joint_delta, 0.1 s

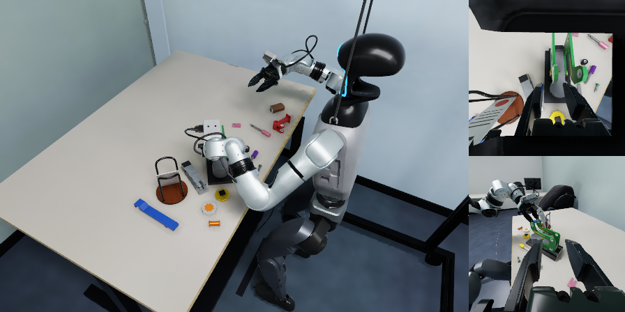R joints -37 -67 10 2 57 22 61, 314 -107 224, 30 94 -17, 95 -31 0, 36. L joints -40 46 -4 -19 1 69 -71, 321 146 135, 45 -55 -70, -79 -61 -3, 34. Camera -94 711 843, 35 -59 -73, -86 -52 1

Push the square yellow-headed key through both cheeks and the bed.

R500500500500500500500499 L485545501440503505491503
